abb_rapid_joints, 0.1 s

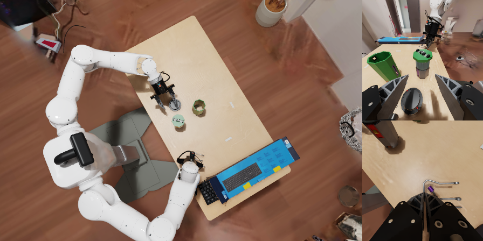R joints 19 -39 -57 -99 85 26 11, 423 -217 50, 21 27 -94, 79 -62 -1, 3. L joints 23 -33 1 -81 -55 -6 -53, 445 106 136, 8 -86 -50, -100 -9 -1, 60. Camera 388 -162 1407, 6 12 -99, 90 -43 0
T_ROB_R: MoveAbsJ [19.4,-39.0,-57.1,-99.1,84.7,26.4,10.7], vmax, fine, tool0;
T_ROB_R: g_MoveTo 3.0;
T_ROB_L: MoveAbsJ [23.4,-33.0,0.9,-80.7,-54.8,-5.9,-52.7], vmax, fine, tool0;
T_ROB_L: g_MoveTo 60.2;

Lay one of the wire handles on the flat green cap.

T_ROB_R: MoveAbsJ [24.6,-39.3,-57.4,-99.6,76.6,27.2,21.0], vmax, fine, tool0;
T_ROB_R: g_MoveTo 0.0;
T_ROB_L: g_MoveTo 59.6;
